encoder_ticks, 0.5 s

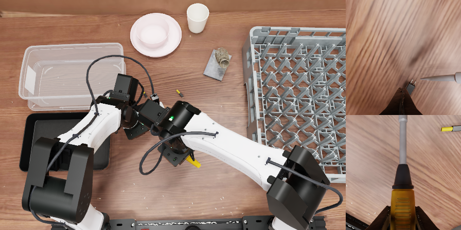R joints 53 107 85 -73 0 10, 206 20 119, -3 -4 -100, 69 -73 1, 19. L joints -14 101 55 -32 10 51, 317 137 37, 15 -23 -96, -91 -41 -5, 0. Camera 33 42 910, 34 0 -94, -2 -100 0
2651,3267,3020,1222,2049,2164,19,1883,3198,2673,1686,2158,2628,0

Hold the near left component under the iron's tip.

2656,3277,3019,1229,2047,2175,0,1892,3190,2669,1688,2167,2640,0
